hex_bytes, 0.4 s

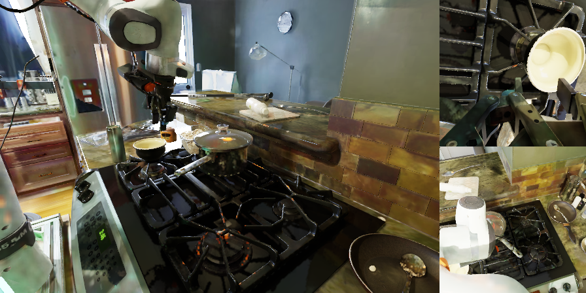R -196 189 689, -21 96 21, -68 -30 67, 44. Camera 394, 0 36 93, 100 1 0

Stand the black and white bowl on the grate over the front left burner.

done
